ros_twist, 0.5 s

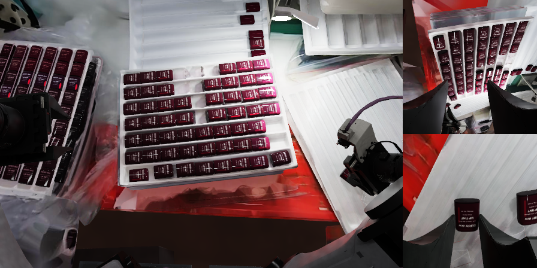R 242 -337 74, 33 39 -86, 77 -64 0, 28. L 236 231 314, 26 5 -96, 96 12 27, 49. Camera 42 -24 800, 37 5 -93, 3 -100 -4

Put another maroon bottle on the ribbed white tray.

right_twist: {linear: {x: -0.001, y: 0.000, z: -0.001}, angular: {x: 0.01, y: 0.00, z: 0.00}}
right_gripper: {position: 0.025}
left_twist: {linear: {x: 0.000, y: 0.000, z: 0.000}, angular: {x: 0.00, y: 0.00, z: 0.00}}
left_gripper: {position: 0.049}
